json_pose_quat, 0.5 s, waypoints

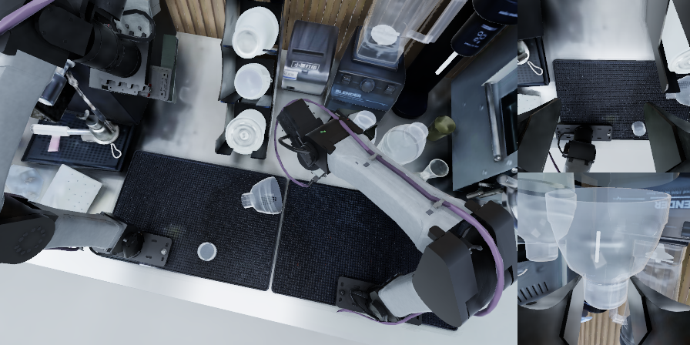R 363 -182 189, 63 -53 -56, 61 79 -6, 43. L 277 249 300, 45 -1 -89, 0 -100 1, 87. Camera 17 -15 740, 31 7 -95, 21 -98 0
{"right": {"position": [0.363, -0.182, 0.189], "rotation": [0.435, 0.273, 0.840, -0.177], "gripper": 0.043}, "left": {"position": [0.277, 0.249, 0.300], "rotation": [0.004, 0.972, 0.002, 0.233], "gripper": 0.087}}

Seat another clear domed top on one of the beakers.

{"right": {"position": [0.371, -0.182, 0.183], "rotation": [0.450, 0.284, 0.830, -0.164], "gripper": 0.000}, "left": {"rotation": [0.004, 0.972, 0.002, 0.234]}}
